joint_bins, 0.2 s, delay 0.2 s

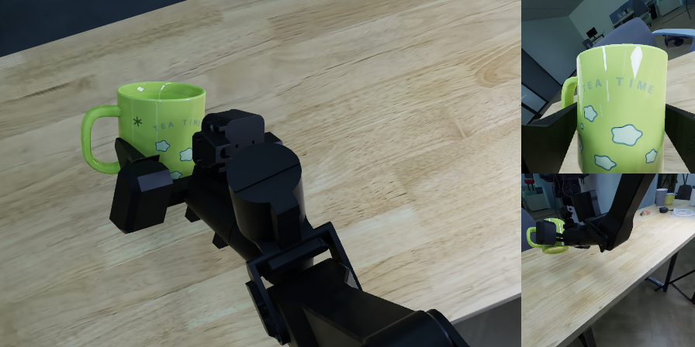R joints 4 145 82 49 -15 28, 626 95 115, 92 33 -22, 18 -84 -52, 81. Camera 273 132 721, 41 -17 -89, -38 -92 0

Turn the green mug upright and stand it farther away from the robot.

129 144 145 132 126 103 219
